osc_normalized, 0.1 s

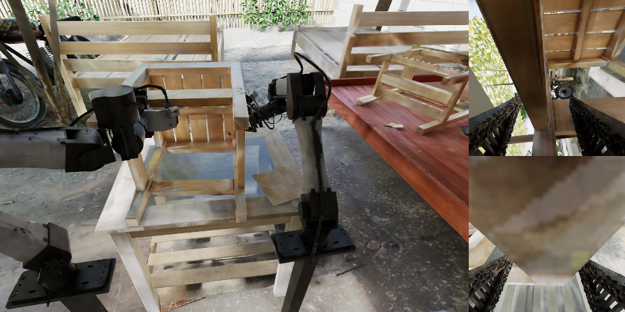R 476 -190 126, 8 93 -36, 99 -12 -8, 94. L 260 108 324, 100 5 -1, -1 5 -100, 76. Camera -345 -37 581, 79 -14 -59, -17 -99 0

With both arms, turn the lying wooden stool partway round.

[0.003, -0.002, -0.001, -0.003, -0.012, 0.001, -0.11, 0.000, 0.000, -0.006, 0.004, -0.002, 0.003, 0.28]
